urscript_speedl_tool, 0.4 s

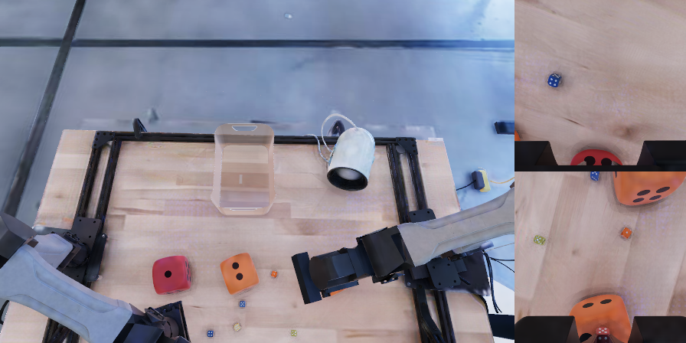R 185 780 80, -30 95 -8, -24 0 97, 11. L -191 805 4, 4 100 1, -95 4 -32, 28. Camera 884, 1 91 40, 100 -1 0

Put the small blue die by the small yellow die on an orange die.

speedl(in_tool([0.000, 0.000, 0.000, 0.00, 0.00, 0.00]), a=5) # right
rq_move(241) # right
speedl(in_tool([0.041, -0.181, -0.104, 0.00, 0.09, 0.04]), a=5) # left
rq_move(130) # left
